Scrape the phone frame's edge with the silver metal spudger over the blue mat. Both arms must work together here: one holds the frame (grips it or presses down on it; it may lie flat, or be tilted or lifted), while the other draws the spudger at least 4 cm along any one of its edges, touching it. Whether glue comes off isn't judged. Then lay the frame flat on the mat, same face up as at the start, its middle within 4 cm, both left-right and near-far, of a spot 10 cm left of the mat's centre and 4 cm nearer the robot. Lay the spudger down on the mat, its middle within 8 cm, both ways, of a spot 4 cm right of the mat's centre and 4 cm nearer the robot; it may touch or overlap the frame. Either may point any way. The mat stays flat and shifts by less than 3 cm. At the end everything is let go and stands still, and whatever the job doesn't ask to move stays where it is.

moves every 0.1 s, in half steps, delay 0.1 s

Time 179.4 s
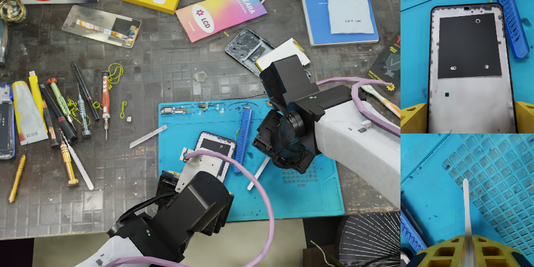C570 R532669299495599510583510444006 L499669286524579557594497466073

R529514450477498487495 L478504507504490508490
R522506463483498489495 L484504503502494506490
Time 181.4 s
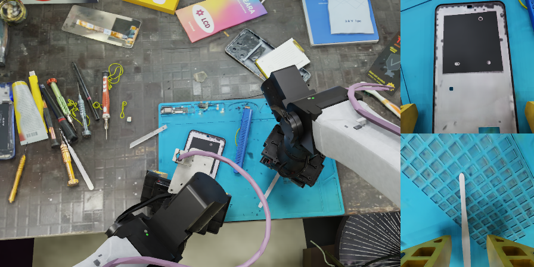C570 R536670292502600497583496445044 L494667285517579558596501470094

R496370508506500502540 L489376477
R498368502504500502526 L482382471
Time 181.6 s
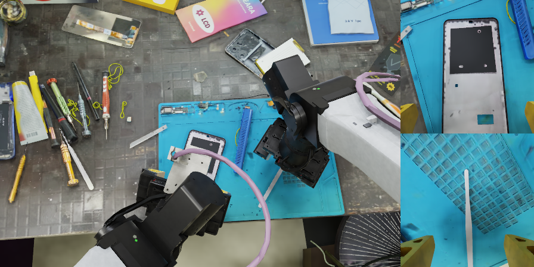C570 R535660295501600500584499445071 L495656285520577561596499471094

R503412488498500500514 L480430471496500506500
R505450482 L479472477494500508500
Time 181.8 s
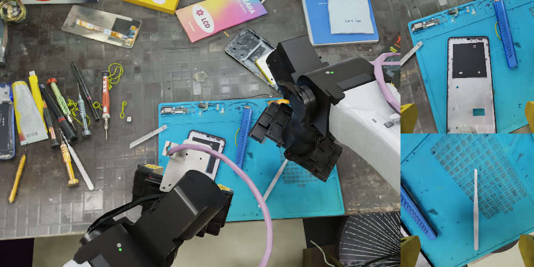C570 R535652296500600502584501445085 L494647283521576562596498471094

R505478480 L485500483491500510500
R503482490 L493498490496500506500
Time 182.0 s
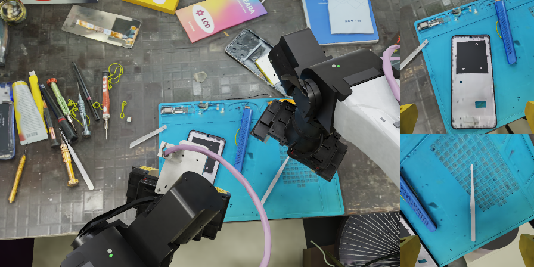C570 R536651294502600499584498445085 L492648282518578560596500471094

R498482498 L500492496
R498482502 L504488500
